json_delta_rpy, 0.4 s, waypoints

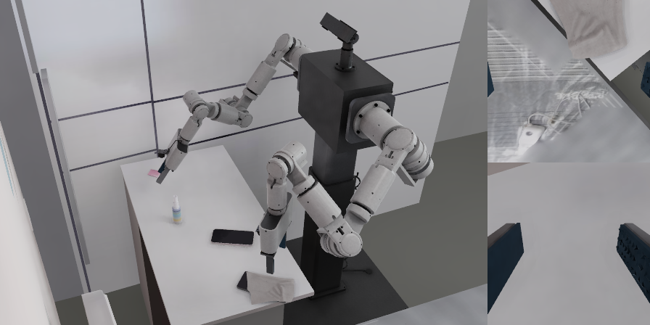R 606 -252 86, 52 -14 -85, -30 -95 -3, 60. L 411 419 206, -5 -3 -100, -68 -73 5, 94. Camera 872 1410 1275, -28 -78 -56, -94 34 0

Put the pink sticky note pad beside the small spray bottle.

{"right": {"position": {"x": -4.1, "y": -125.5, "z": -14.5}, "rotation": {"roll": -0.8, "pitch": 2.2, "yaw": -20.7}}, "left": {"position": {"x": 0.2, "y": 0.3, "z": 0.3}, "rotation": {"roll": 0.0, "pitch": 0.1, "yaw": 0.0}}}
